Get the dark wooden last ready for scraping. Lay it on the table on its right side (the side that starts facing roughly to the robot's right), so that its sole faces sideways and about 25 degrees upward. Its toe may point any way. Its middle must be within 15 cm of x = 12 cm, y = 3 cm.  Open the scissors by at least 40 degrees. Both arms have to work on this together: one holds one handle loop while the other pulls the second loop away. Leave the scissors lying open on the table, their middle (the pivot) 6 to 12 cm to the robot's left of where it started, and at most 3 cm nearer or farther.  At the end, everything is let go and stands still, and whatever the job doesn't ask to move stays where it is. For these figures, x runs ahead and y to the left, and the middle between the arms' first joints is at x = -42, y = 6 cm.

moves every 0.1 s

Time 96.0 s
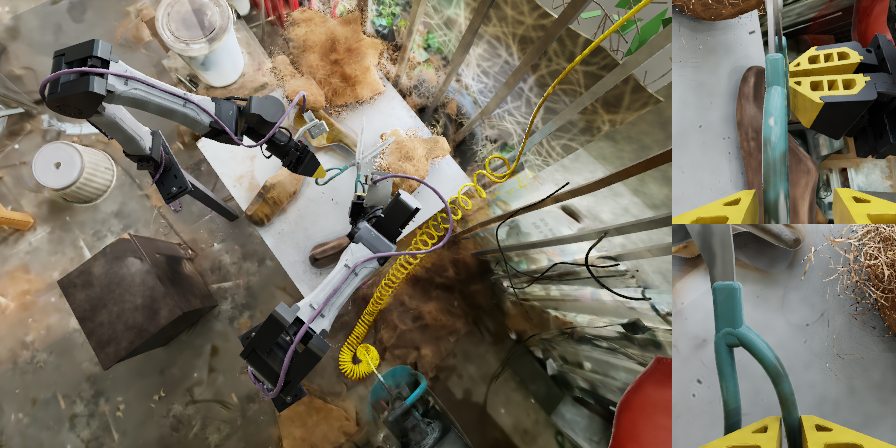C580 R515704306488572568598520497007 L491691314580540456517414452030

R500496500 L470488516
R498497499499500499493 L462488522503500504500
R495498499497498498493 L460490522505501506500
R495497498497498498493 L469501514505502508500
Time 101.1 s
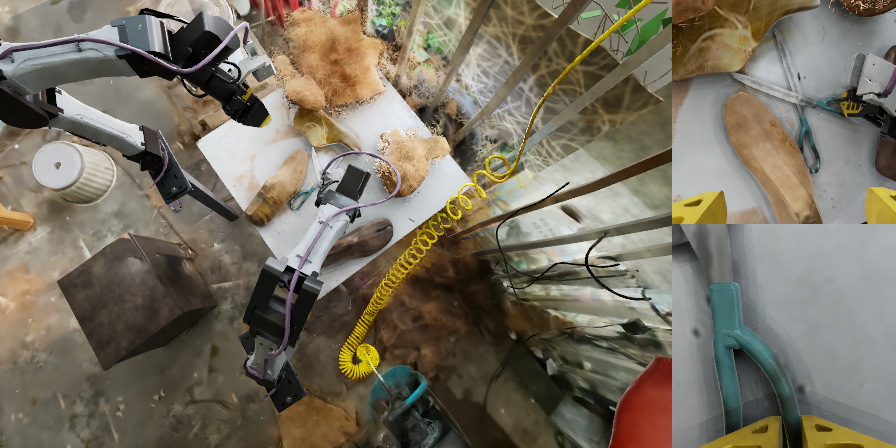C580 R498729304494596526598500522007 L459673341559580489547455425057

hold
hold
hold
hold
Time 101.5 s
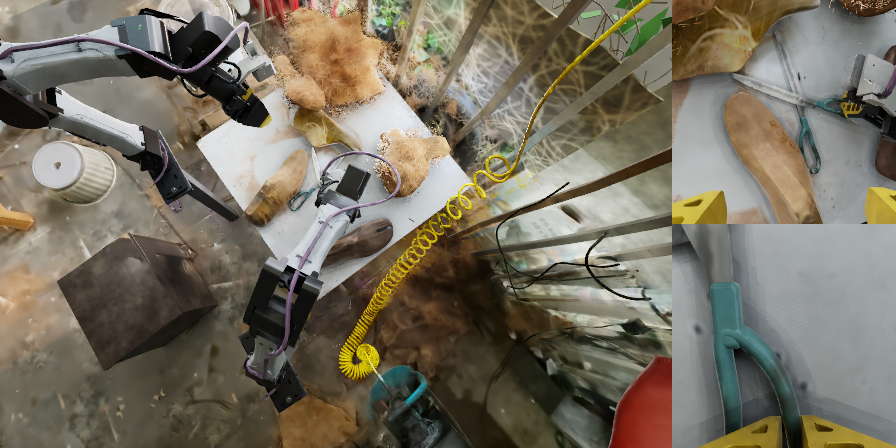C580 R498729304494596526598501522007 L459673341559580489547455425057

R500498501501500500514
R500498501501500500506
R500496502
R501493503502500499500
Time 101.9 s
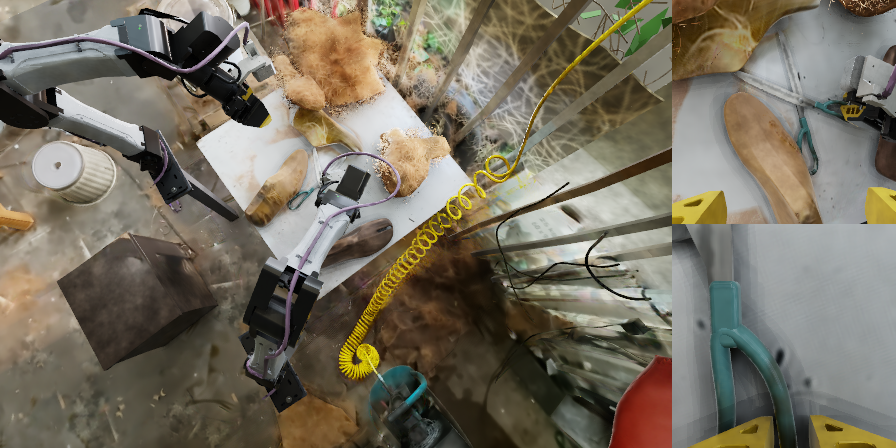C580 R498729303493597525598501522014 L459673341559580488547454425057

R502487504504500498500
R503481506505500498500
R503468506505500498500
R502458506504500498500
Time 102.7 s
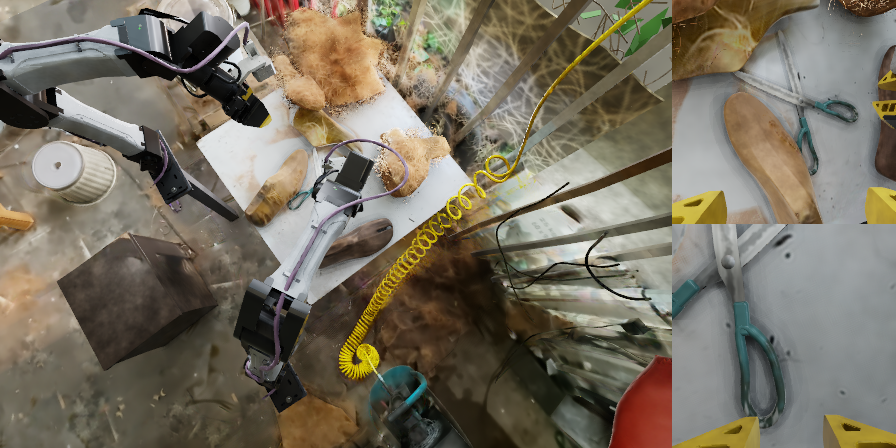C580 R499709304496596528599500514026 L459673341559580488547454425057

R495477492497509501500
R495489495498505500500
R497493498
R498493501
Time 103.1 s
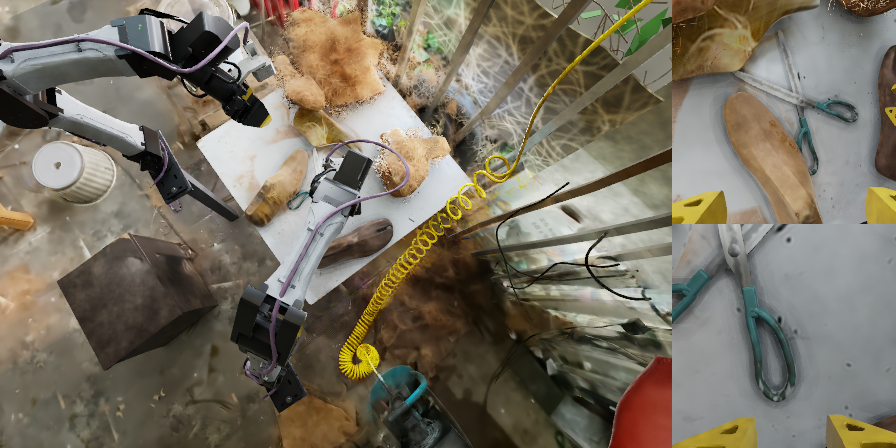C580 R498707302496597525600502508027 L459673341559580488547454425057

R499493502
R499493503
R499493503
R500494503
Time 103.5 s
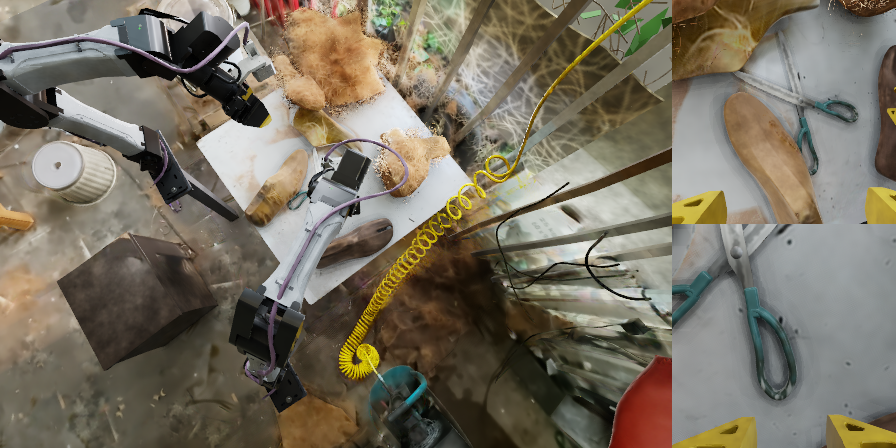C580 R498706302497597526600501508027 L459673341559580488547454425057

R501497502
R501499502
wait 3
R501499500500503499500
R500498498499505499500
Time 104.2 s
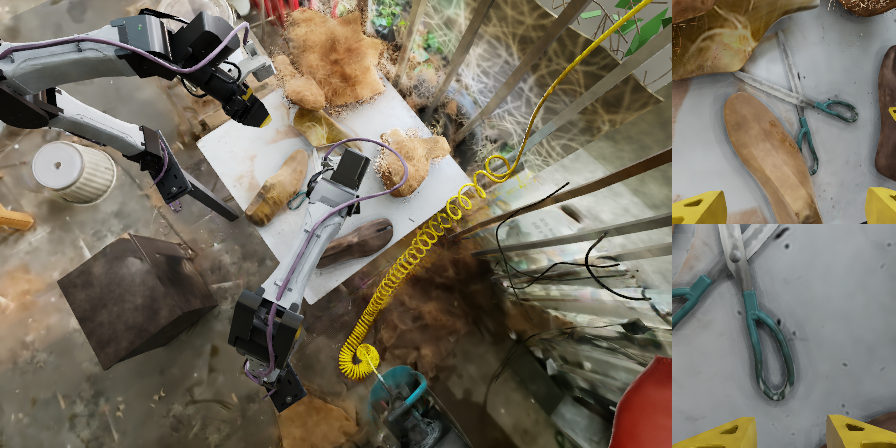C580 R498705303498596526600500507027 L459673341559580488547454425057

R500496494498511498500
R499494490497516497500
R499493486495521496506
R499494482494525496506
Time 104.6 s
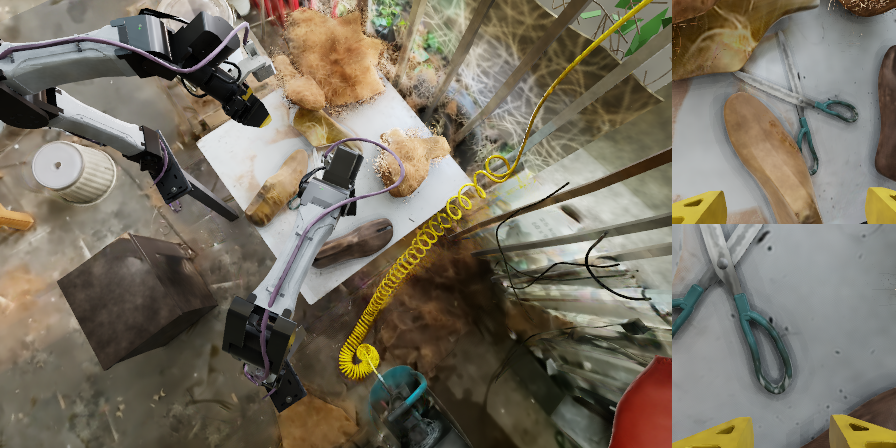C580 R497701302506596526600496493031 L459673341559580488547454425057

R500497479492527497506
R501498476491528497500
R501498475491529497505
R501496475491529496500
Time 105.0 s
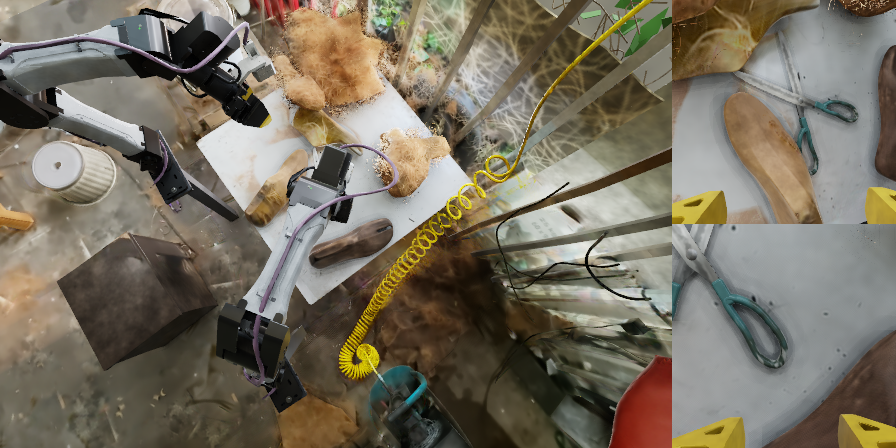C580 R497700297514597518595492469038 L459673341559580488547454425057

R501493477492529495500
R502491478493529494500
R503489479493529494505
R503489478493529494505
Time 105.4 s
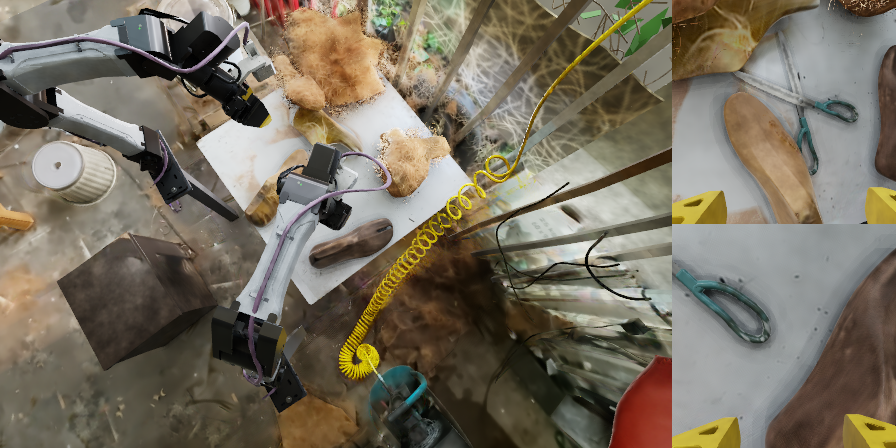C580 R496697293522597508583485446042 L459673341559580488547454425057

R503490477492529494506
R503493476491529494500
R502495475490529494500
R502498475489529495500
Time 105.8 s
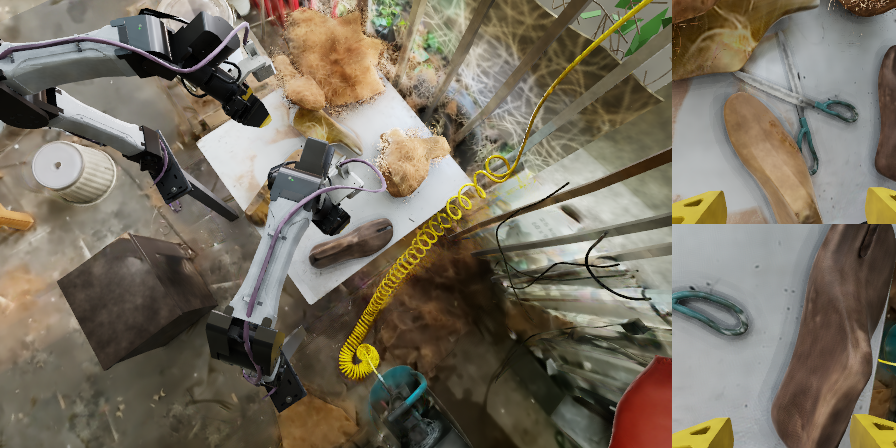C580 R496691289528596500565481426046 L459673341559580488547454425057

R502502475488528495505
R502504475487527496505
R502505478488522496500
R501505481489517497500
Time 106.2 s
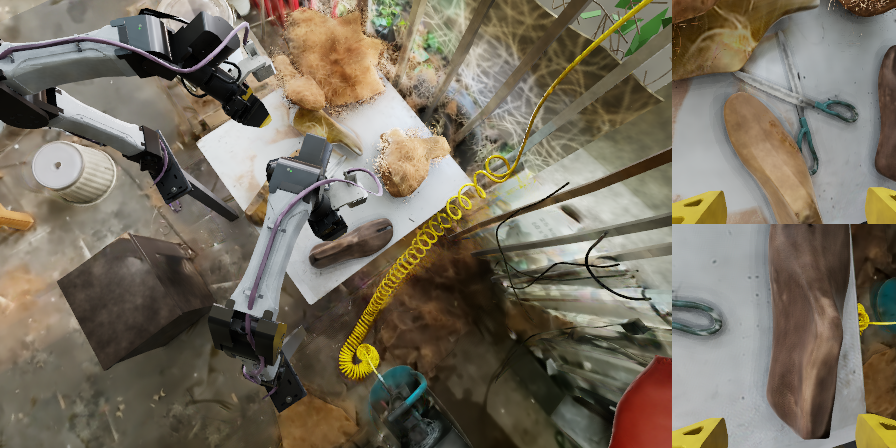C580 R496689286530595489545476414051 L459673341559580488547454425057

R501507485490510497500
R502508488491506498500
R502509490491503499500
R503509492492502499500
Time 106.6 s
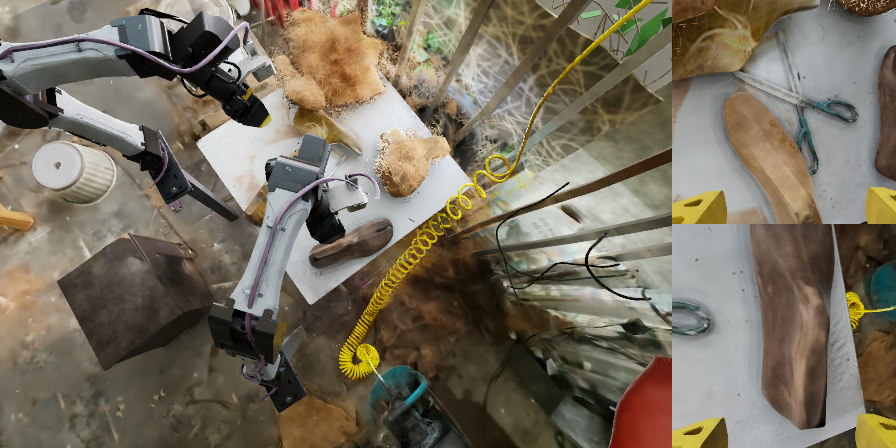C580 R496689284530594485539474412051 L459673341559580488547454425057

R503509493492501499500
R503508494493501499500
R502504496495500499500
R501500497
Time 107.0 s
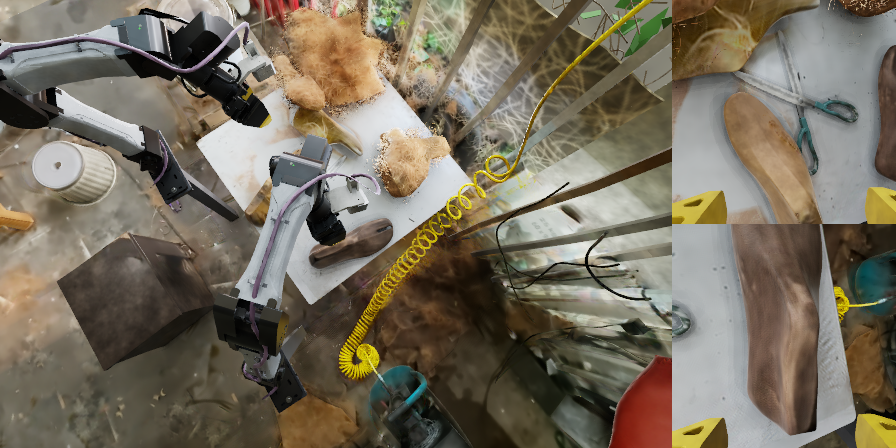C580 R496691282530593479538468413051 L459673341559580488547454425057

R501498499
hold
hold
hold
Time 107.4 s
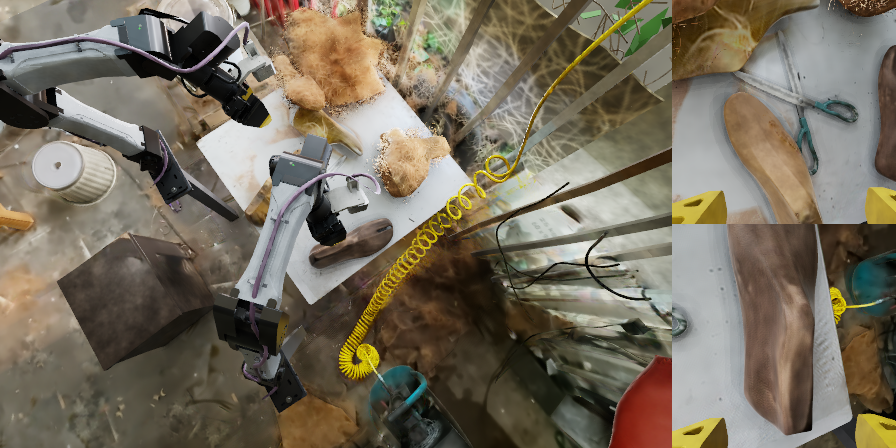C580 R497691282531593478538467414051 L459673341559580488547454425057

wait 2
R502506499500500502500
R505511498499501504500
R512524496497502508500
R517536495496502511500
R515535495496502511500
R511535495497501511500
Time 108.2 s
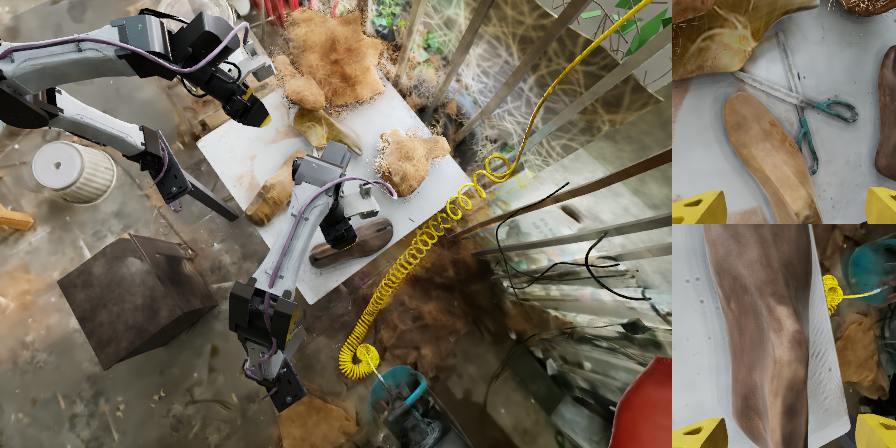C580 R502698280524593473536465414051 L459673341559580488547454425057

R506530498499500510500
R504529497499500510500
R502523499500500508500
R502522497500500507500
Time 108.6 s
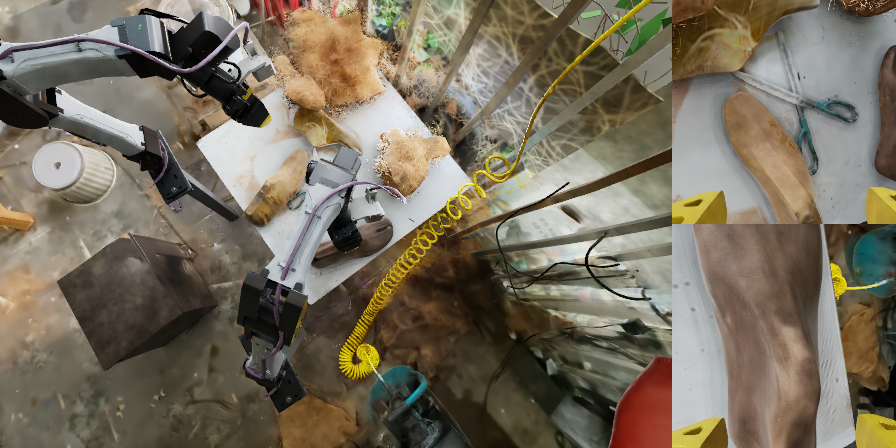C580 R504704279519594471538466414051 L459673341559580488547454425057

R500520497500500506500
R499520496500500506500
R499519496500501506500
R500518496500501505500
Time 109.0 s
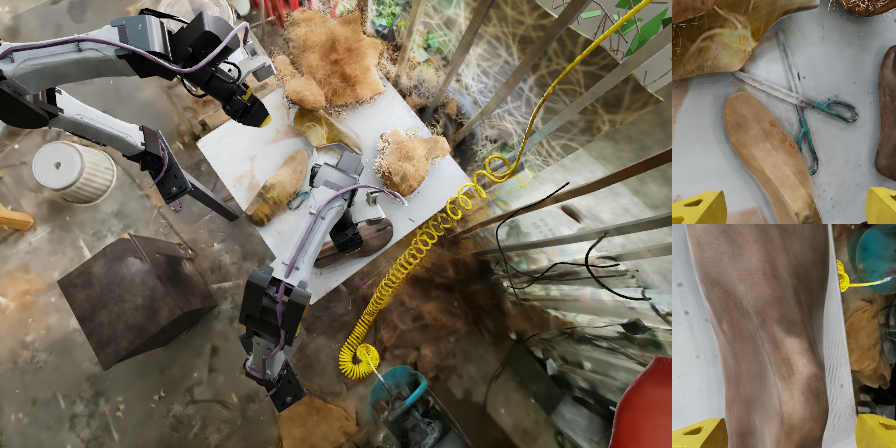C580 R504708278517594471539466414051 L459673341559580488547454425057

R500515497500501505500
R499515497500500505500
R499516497500500505500
R499516496500500505500
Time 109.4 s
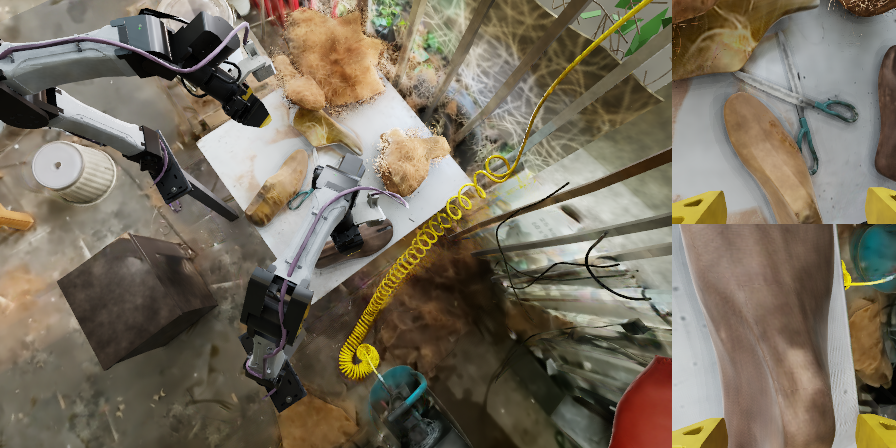C580 R505710278516594470539466414051 L459673341559580488547454425057

R499513497500500505500
R499510497500500505500
R498509498500500504500
R498508498500501504500
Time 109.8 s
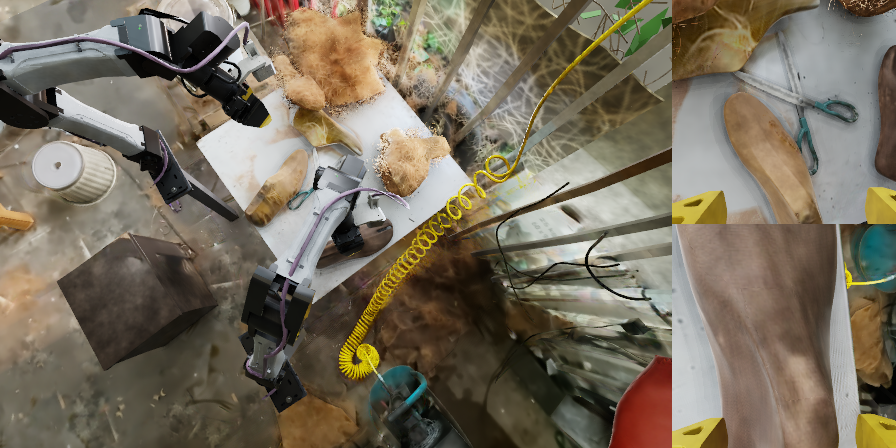C580 R505711278515594470539467414051 L459673341559580488547454425057

R498508498500501504500
R498507497500500504500
R498505498
R499502499
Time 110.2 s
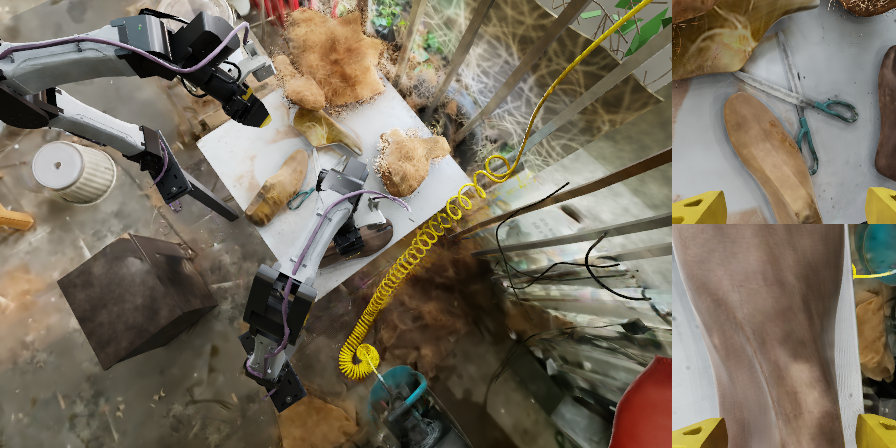C580 R504713277512595470540468414051 L459673341559580488547454425057

hold
hold
hold
hold
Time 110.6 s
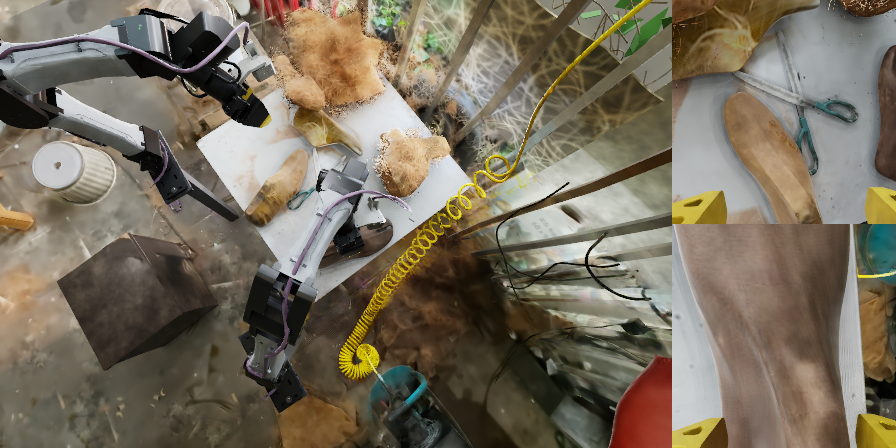C580 R504713277512595471540468414051 L459673341559580488547454425057

R500499500500501499460
R500500500500501499460
R500500501500501499465
R499500501500500500464
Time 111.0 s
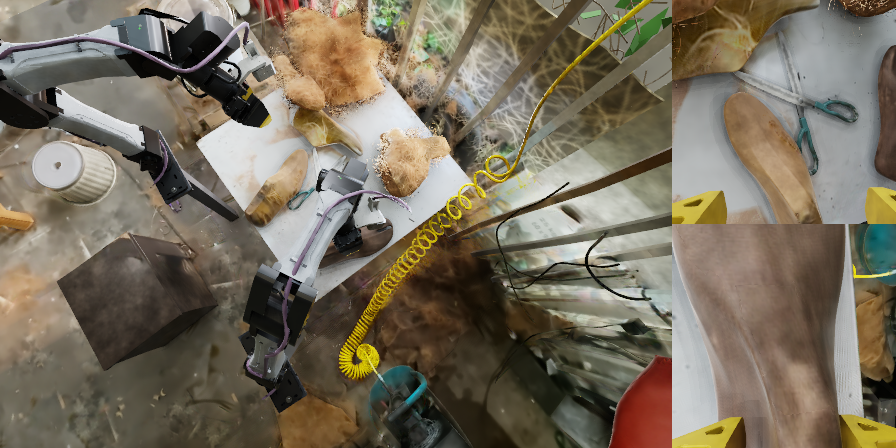C580 R504713277512595470540468414036 L459673341559580488547454425057

R499500501500500500464
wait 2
R500496502501501500490
R500492502502502500490
R502484504506505501490
R503477506509508502490
R504473509515512503490
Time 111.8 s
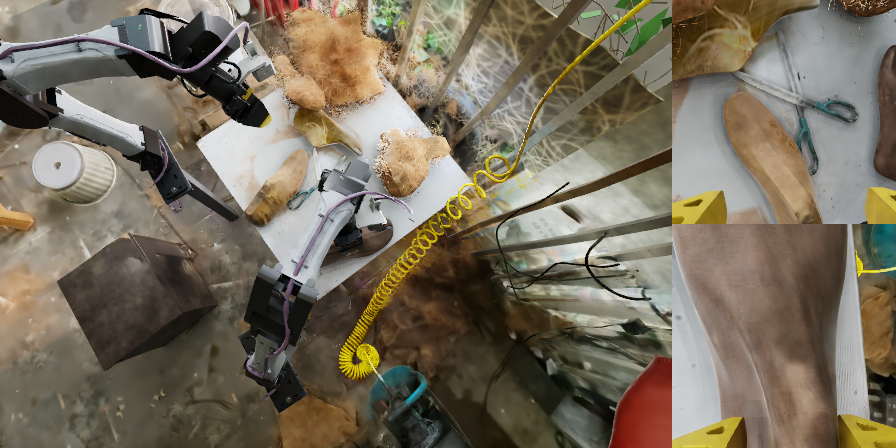C580 R504713277508596472537471412035 L459673341559580488547454425057

R506470511519515503490
R507468512522517502490
R508466514525519501490
R507467514527519500490
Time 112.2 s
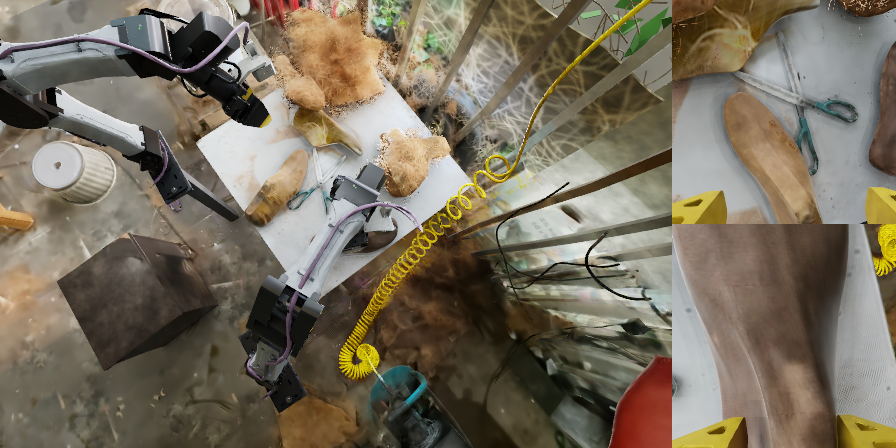C580 R506711280500599487523487404035 L459673341559580488547454425057

R505468515527519499490
R506471517528519498490
R507472520529519496490
R509473523530520495490
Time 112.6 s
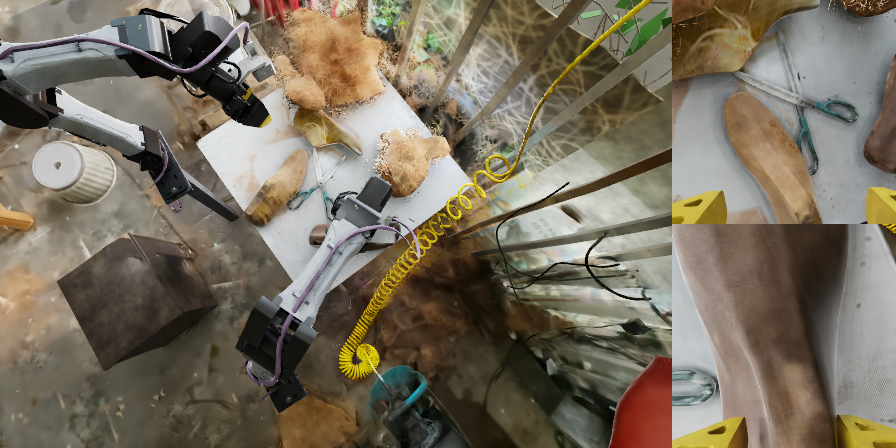C580 R506710280498600504505504400035 L459673341559580488547454425057

R511471526532520494490
R513471529533520492490
R515471531534520490490
R516472533534520488490
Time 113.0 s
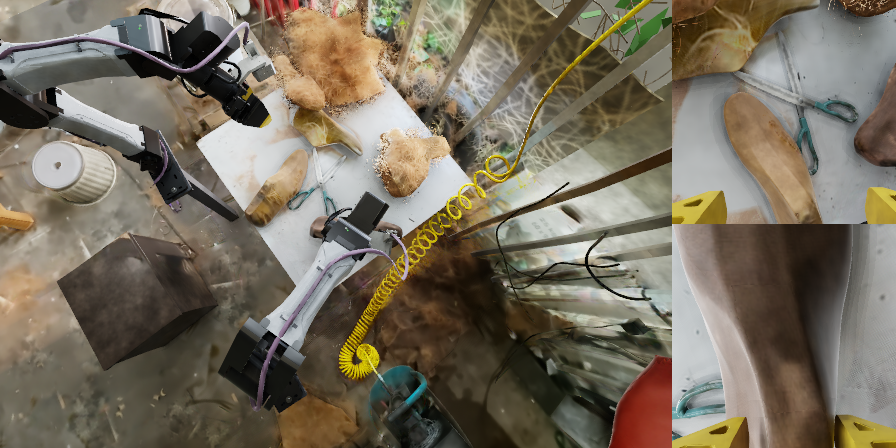C580 R506710281504598522486522403034 L459673341559580488547454425057

R517473536535519488490
R518475538535519486490
R520477539535519485490
R520480540534519484490
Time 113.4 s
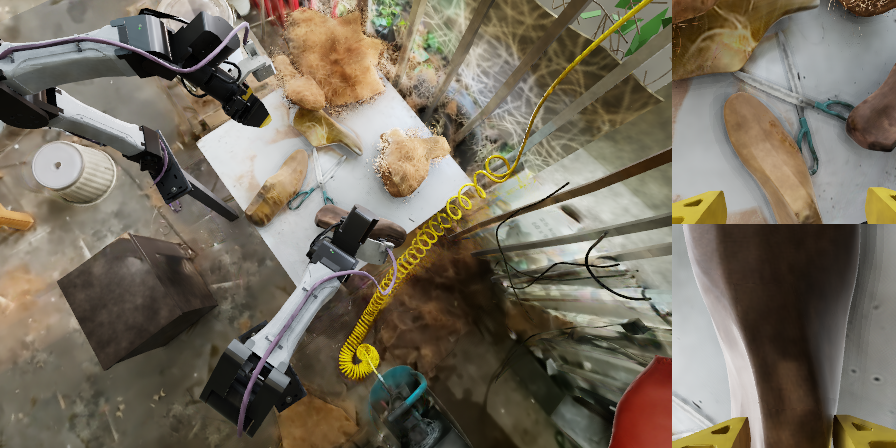C580 R508710284517589541472545415032 L459673341559580488547454425057

R519482539532519483490
R518485537531520482490
R517487532529520482490
R516490528528520482490
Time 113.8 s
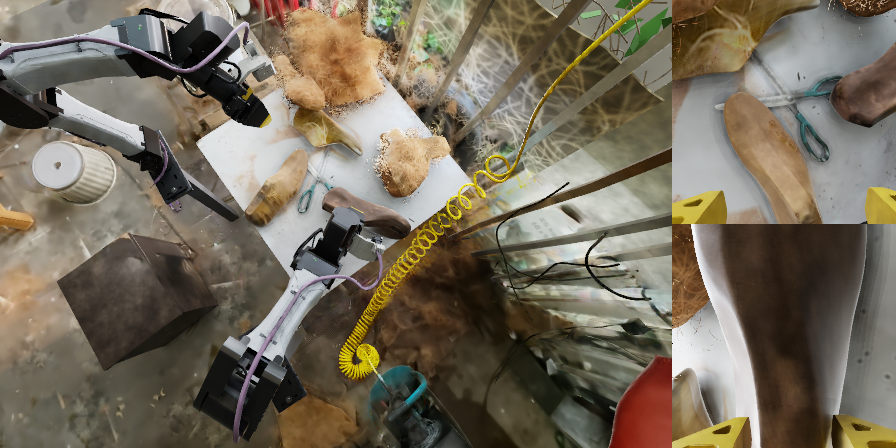C580 R510711292537574556467567433032 L459673341559580488547454425057

R516493526526520482490
R517496524525520481490
R516498520523518482490
R514498513518515485490
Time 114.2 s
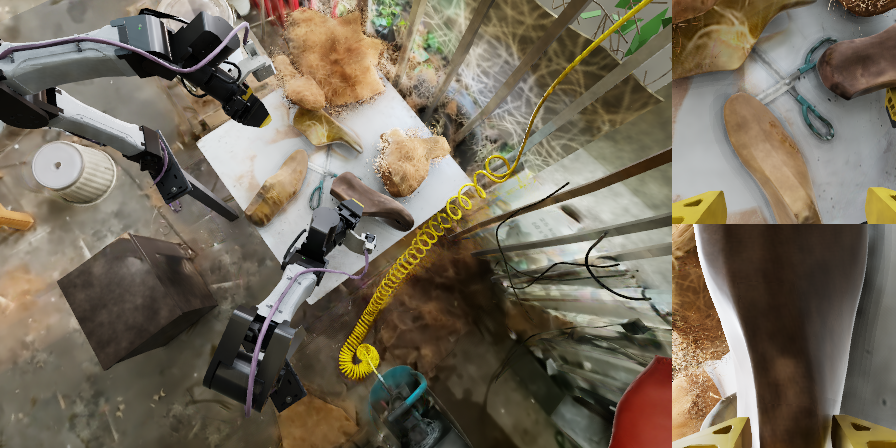C580 R512713300557554562472584453031 L459673341559580488547454425057

R512498508515513488490
R510498505512512490490
R509499504511511491490
R508499503511510491490
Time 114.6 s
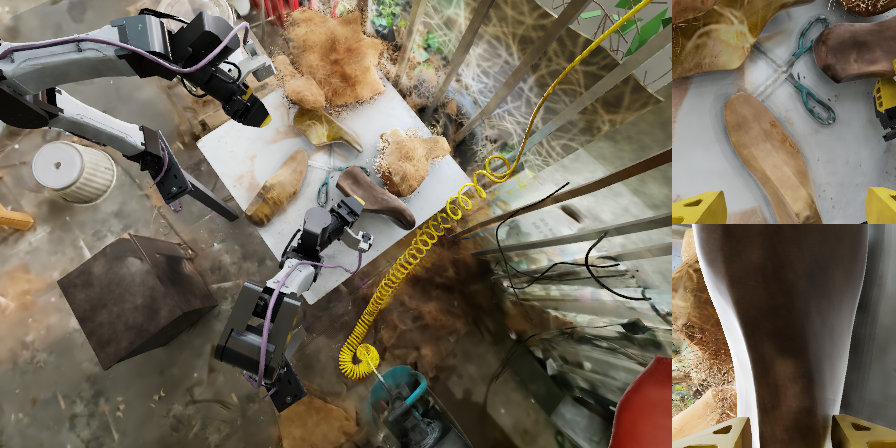C580 R514714302567541562477591464031 L459673341559580488547454425057

R506498502509508493490
R505499501508507494490
R505499501508507494490
R504498501507506495490
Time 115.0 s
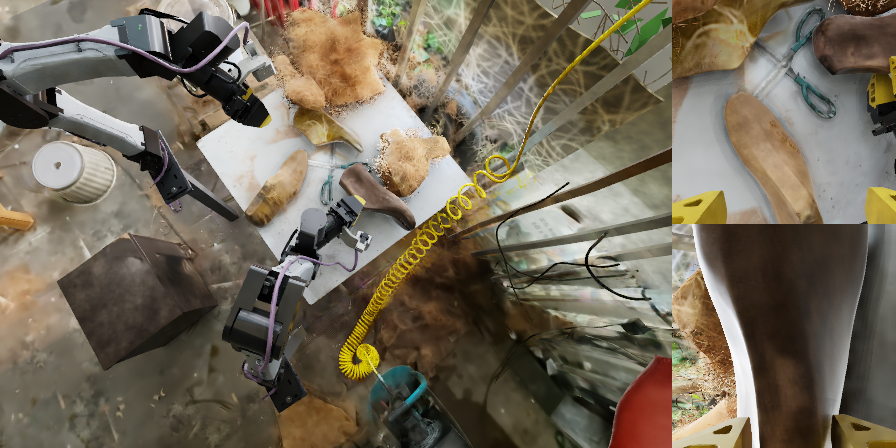C580 R515716303572533560482594470031 L459673341559580488547454425057

R503497500505504497490
R503496499504503499490
R503496499503502500490
R502496500504502500490
R502496500504502500490
